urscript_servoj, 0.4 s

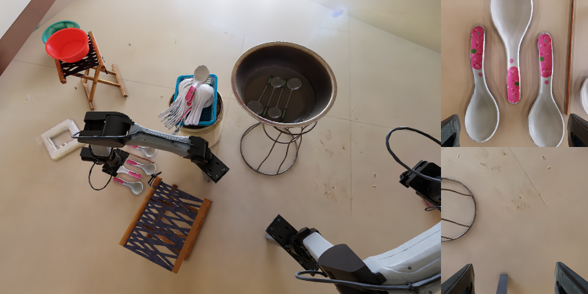R joints -13 77 97 -85 -5 -13, 270 -278 668, 44 -1 -90, 1 -100 2, 59. L joints 131 149 80 -8 2 19, -288 569 182, -12 20 -97, 93 37 -4, 80. Camera -133 11 1169, 25 24 -94, 69 -72 0
servoj([-0.2292, 1.3433, 1.7005, -1.4806, -0.0874, -0.2192]) # right
rq_move(102) # right
servoj([2.2897, 2.5977, 1.3957, -0.1439, 0.0411, 0.3400]) # left
rq_move(47) # left

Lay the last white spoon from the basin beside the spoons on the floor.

rq_move(99) # right
servoj([2.1995, 2.3644, 1.2674, -0.1851, 0.0629, 0.1846]) # left
rq_move(46) # left
